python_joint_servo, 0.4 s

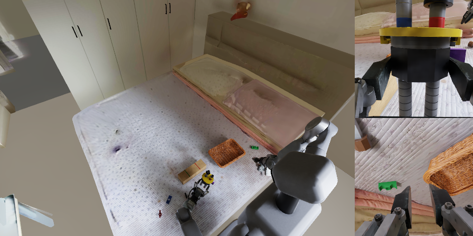R joints 71 21 -166 125 -46 -41 -32, 327 -467 154, 52 -33 -79, 61 79 7, 26. L joints 59 -67 -8 -75 -20 -31 57, 414 -10 167, 31 -95 2, -94 -31 -15, 64. Camera 41 520 1495, 56 -40 -73, -58 -81 0
right.servo_j([1.232, 0.366, -2.900, 2.180, -0.811, -0.716, -0.564])
right.gripper.move(0.026)
left.servo_j([1.032, -1.175, -0.140, -1.317, -0.342, -0.547, 0.995])
left.gripper.move(0.064)

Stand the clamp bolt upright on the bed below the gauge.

right.servo_j([1.154, 0.100, -2.907, 2.126, -1.203, -0.725, -0.729])
right.gripper.move(0.027)
left.gripper.move(0.045)
